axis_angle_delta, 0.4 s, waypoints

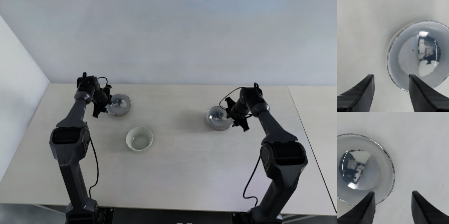R 403 -266 145, 12 4 -99, -91 -39 -12, 39. L 474 323 143, 20 -4 -98, 94 -26 20, 38. Camera -88 4 936, 56 2 -83, 2 -100 -1

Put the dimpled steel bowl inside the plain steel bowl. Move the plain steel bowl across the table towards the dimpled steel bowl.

right position: 0.5 0.5 -8.0; rotation: 0.01 1.00 0.08 1.7; gripper: 3.2
left position: 0.7 -0.5 -8.0; rotation: 0.03 1.00 -0.01 4.3; gripper: 3.2
